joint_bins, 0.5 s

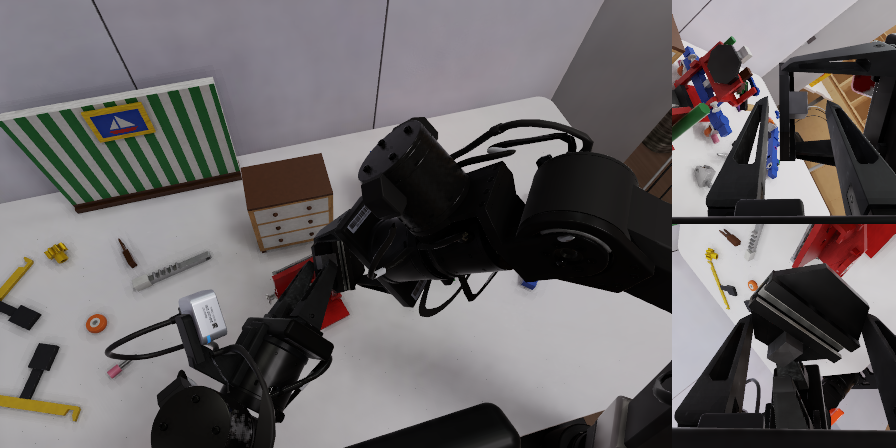R joints 49 103 -111 58 -2 95, 264 -38 240, 42 46 -78, -59 -51 -62, 66. L joints -65 93 -33 -68 25 -47, 252 -7 250, 77 -63 6, -42 -44 79, 34. Camera 58 25 663, 51 -13 -85, -26 -97 0

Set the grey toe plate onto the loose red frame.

128 128 128 128 128 128 68 129 130 126 127 127 128 0
